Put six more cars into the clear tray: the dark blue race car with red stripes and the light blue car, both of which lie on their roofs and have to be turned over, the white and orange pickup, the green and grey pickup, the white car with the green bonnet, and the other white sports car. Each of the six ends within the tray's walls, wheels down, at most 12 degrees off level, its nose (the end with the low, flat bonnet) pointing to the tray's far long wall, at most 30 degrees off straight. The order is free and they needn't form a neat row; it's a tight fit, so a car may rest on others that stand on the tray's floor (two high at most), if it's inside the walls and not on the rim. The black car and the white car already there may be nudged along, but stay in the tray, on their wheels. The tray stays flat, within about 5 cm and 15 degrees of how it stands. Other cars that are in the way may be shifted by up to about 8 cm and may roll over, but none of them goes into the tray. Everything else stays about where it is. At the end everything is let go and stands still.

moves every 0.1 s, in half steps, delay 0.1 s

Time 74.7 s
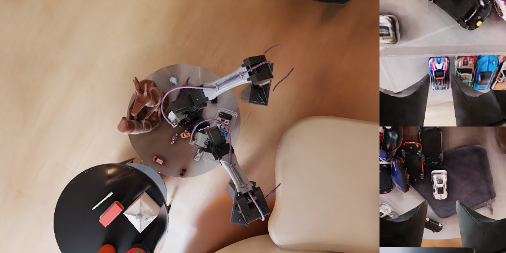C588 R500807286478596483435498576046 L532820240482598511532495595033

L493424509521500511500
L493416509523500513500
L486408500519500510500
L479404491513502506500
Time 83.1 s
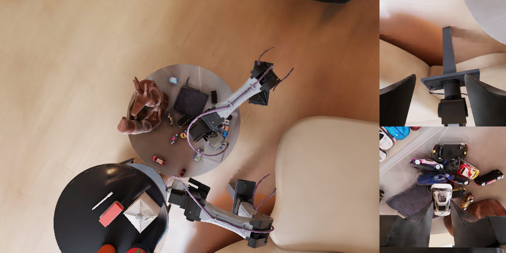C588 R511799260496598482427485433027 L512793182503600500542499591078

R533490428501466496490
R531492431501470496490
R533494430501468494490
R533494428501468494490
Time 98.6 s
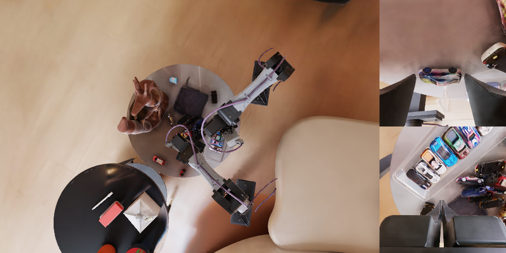C588 R534795267510597477412498453000 L508821228503600499545499589078

L502512498
L502508498
L502508498500502500496
L502508498
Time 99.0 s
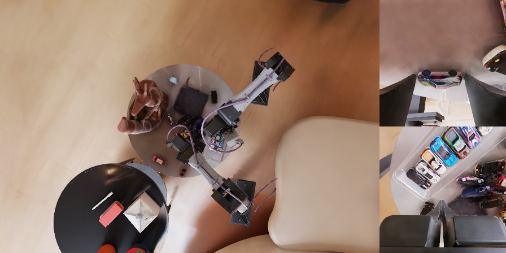C588 R534795267510597477412498453000 L508822228503600500545499589077

L502508496
L502508496
L502508496
L502508496
L502508496500502500460
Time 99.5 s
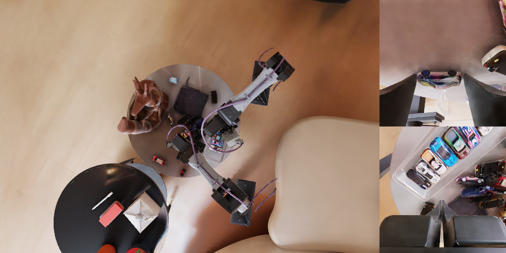C588 R534795267510597477412498453000 L508822228503600500545499589075

L502508496500502500460
L504508497498502500460
L504508497498502500460
L504508497498502498460
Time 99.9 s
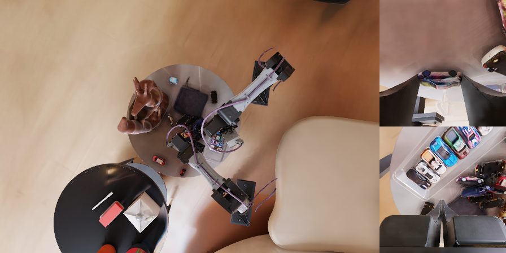C588 R534795267510597477412498453000 L508822228502600500545499589064

L500494498502502502490
L498482500503502504490
L498462500505502509490
L496444498509502511490
L490432503510502513490
L481424508510500513490
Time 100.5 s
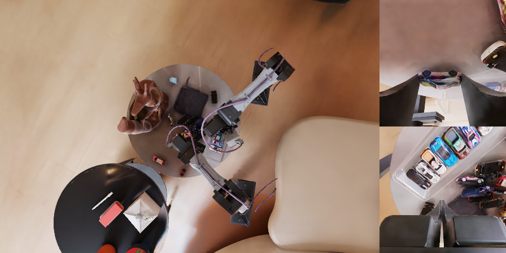C588 R534795267510597477412498453000 L508820228501600501546498589064

L483442508509500511490
L478454511509500511490
L478458511509500511490
L478458511509500511490
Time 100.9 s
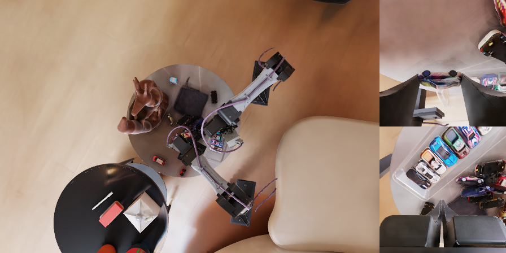C588 R534795267510597477412498453000 L509817228501600502546498589064

L478458511509502511490
L478458511509500511490
L480464512507502511490
L485478506505500509490
L494494499
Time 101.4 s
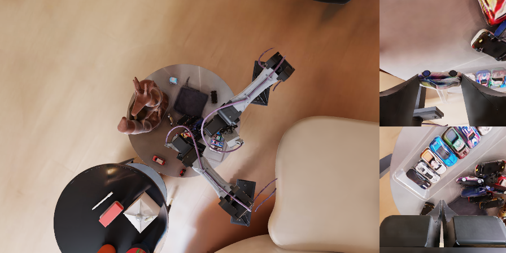C588 R534795267510597477412498453000 L507812230496600506546496589064

L499502496
L501504496
L500504498
L500504498
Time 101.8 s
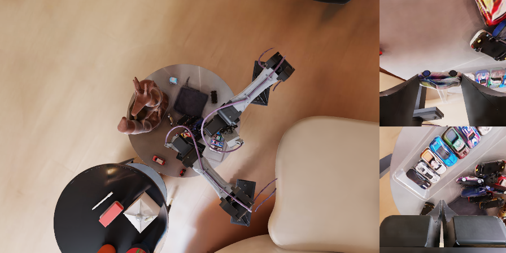C588 R534795267510597477412498453000 L507812229496600506546497589064

L502504498
L502504498
L502504498
L502504498
L502504498
L502504496
R504496529500502498540 L506494497498506498490
R509494558499504496540 L510486497498512498490
R516492583497504494540 L512476498498518500490
R527500570499500492531 L506476501500514500490
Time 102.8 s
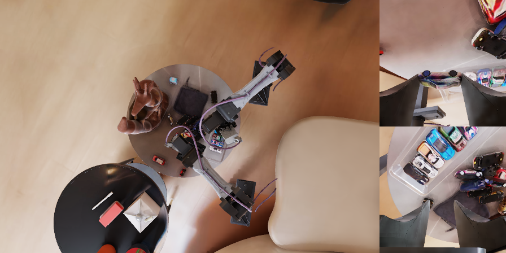C588 R531793272508597475410496456042 L507811228496600505548498588064

R532506567498496488525 L514482500500520500490
R533510571496496485511 L521490497498526500490
R536508585496500483500 L531496492494532497490
R531508554496496487500 L528500489495526495490
